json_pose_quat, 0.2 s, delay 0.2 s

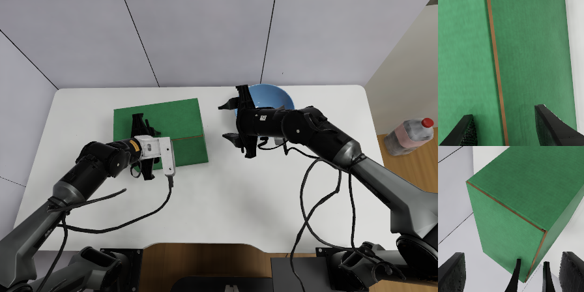R 324 -3 282, 40 63 -66, -79 -12 -60, 65. L 306 186 207, 53 -22 -82, -85 -12 -52, 42. Camera 1 -3 862, 41 3 -91, 0 -100 -4
{"right": {"position": [0.324, -0.003, 0.282], "rotation": [0.413, -0.748, 0.519, 0.016], "gripper": 0.065}, "left": {"position": [0.306, 0.186, 0.207], "rotation": [0.107, -0.695, 0.653, -0.283], "gripper": 0.042}}

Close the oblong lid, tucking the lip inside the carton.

{"right": {"position": [0.317, -0.020, 0.278], "rotation": [0.398, -0.779, 0.485, -0.010], "gripper": 0.066}, "left": {"position": [0.300, 0.188, 0.215], "rotation": [0.107, -0.696, 0.656, -0.271]}}
